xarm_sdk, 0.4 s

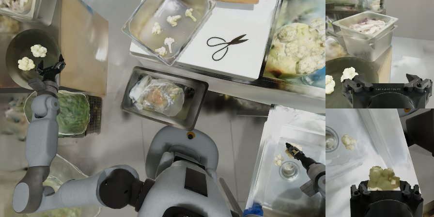R 291 -423 -20, 29 12 -95, 29 93 21, 71. L 326 810 58, 71 51 -48, 59 -81 0, 100. Camera 285 103 1019, -2 11 -99, 33 -94 -11
right.set_servo_cartesian([290.5, -423.1, -20.2, 167.7, 13.5, 159.9])
right.set_gripper_position(595)
left.set_servo_cartesian([325.8, 809.7, 58.0, -180.0, -61.3, 35.9])
left.set_gripper_position(837)

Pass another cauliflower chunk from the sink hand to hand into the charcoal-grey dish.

right.set_servo_cartesian([309.8, -352.4, 56.4, 159.0, 13.2, 160.9])
right.set_gripper_position(505)
left.set_servo_cartesian([329.6, 720.9, 112.6, -179.5, -64.9, 19.3])
left.set_gripper_position(845)
